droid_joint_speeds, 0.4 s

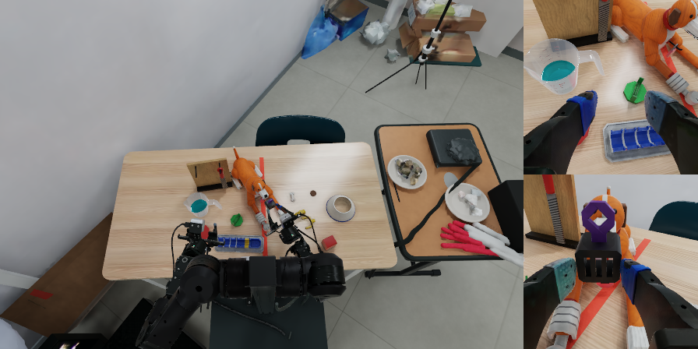R joints 1 9 -24 52 2 9 43, 322 -39 115, 86 50 1, 50 -86 0, 36. L joints 51 -38 -12 125 -39 2 13, 230 195 201, 84 -21 -50, -19 -98 9, 39. Camera -122 -6 1276, 46 1 -89, -2 -100 -1

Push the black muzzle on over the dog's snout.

[0.02, -0.01, 0.00, -0.01, 0.00, 0.00, 0.00, 1.00, 0.11, 0.01, -0.08, -0.05, 0.08, -0.06, -0.16, 0.59]
